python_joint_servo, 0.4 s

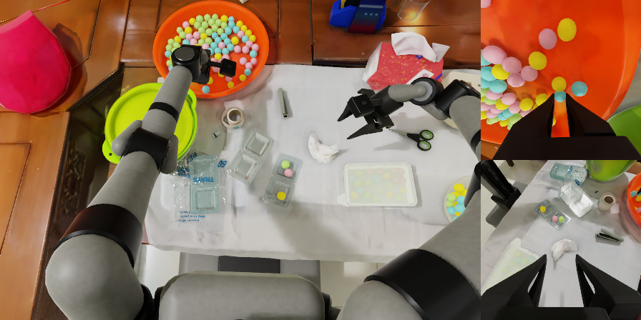R joints -65 47 -88 -52 37 -46 -75, 402 -236 146, -28 61 -74, 91 42 0, 49. L joints -40 -1 -17 -39 -68 7 -69, 603 166 26, 9 5 -99, -99 7 -9, 19. Camera 86 -13 907, 28 5 -96, 4 -100 -4
right.servo_j([-1.127, 0.818, -1.529, -0.910, 0.640, -0.801, -1.315])
right.gripper.move(0.049)
left.servo_j([-0.697, -0.015, -0.302, -0.682, -1.194, 0.117, -1.204])
left.gripper.move(0.019)

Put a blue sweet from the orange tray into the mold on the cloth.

right.gripper.move(0.050)
left.servo_j([-0.750, 0.099, -0.541, -0.774, -0.934, 0.229, -1.201])
left.gripper.move(0.008)
